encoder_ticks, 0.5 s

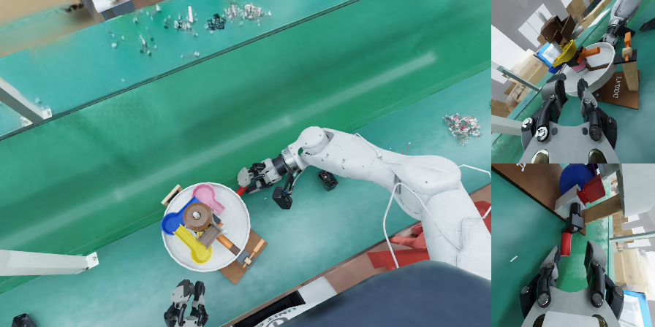R joints -30 -52 -2 -54 -108 1 -60, 421 -91 44, 0 94 -34, 51 30 81, 47. L joints -69 22 143 -131 106 48 5, 228 129 206, 84 -54 -4, -46 -66 -59, 20. Camera 216 4 910, 29 -14 -95, -44 -90 0
1712,1451,2023,1433,818,2054,1370,47,1257,2303,3680,558,3253,2596,2103,20

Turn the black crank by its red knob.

1717,1410,2025,1492,820,2053,1350,47,1257,2303,3680,558,3253,2596,2103,20
